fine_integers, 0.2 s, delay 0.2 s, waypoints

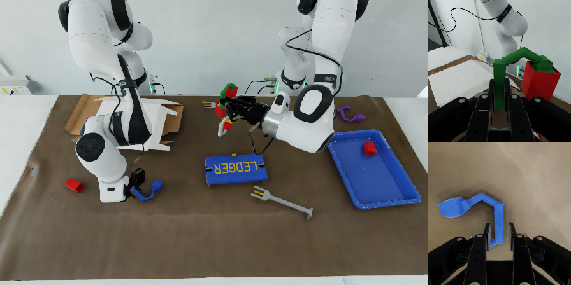R 660 -298 35, -10 8 -99, 74 -66 -13, 28. L 441 17 269, -64 -75 -18, -74 66 -12, 14. Camera 1041 -46 876, -58 3 -82, 2 100 2
66048,-29798,3474,-27595,-12451,873,2834,44081,1738,26889,6573,-16883,7139,1362

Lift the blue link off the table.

65730,-29697,2315,-27745,-12403,701,2804,44072,1699,26879,6541,-16954,7121,17
